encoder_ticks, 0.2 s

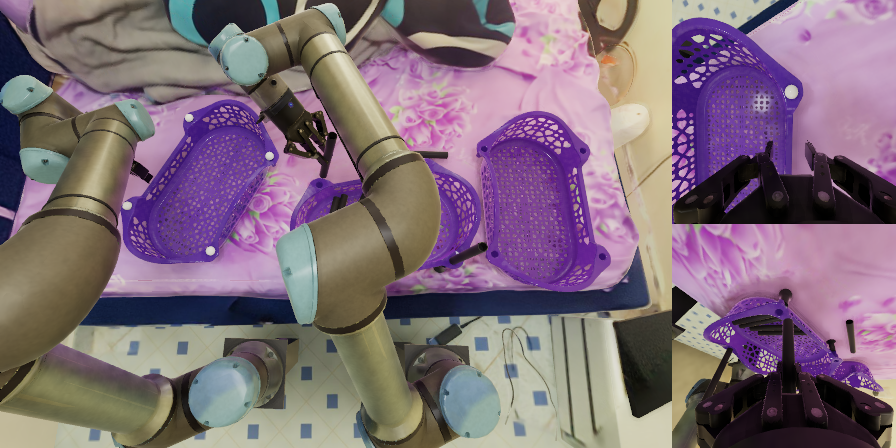R joints 116 -44 50 -52 -111 154, 514 63 209, -43 -61 -67, 86 -51 -9, 20. L joints 113 -65 96 -115 -95 49, 494 565 119, -6 -11 -99, 42 90 -13, 50. Camera 149 14 933, 26 2 -96, 3 -100 -1
3362,1548,2621,1455,786,3797,20,3335,1305,3137,739,966,2611,50

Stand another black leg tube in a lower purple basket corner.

3408,1590,2578,1525,756,3887,0,3335,1305,3137,739,966,2611,50
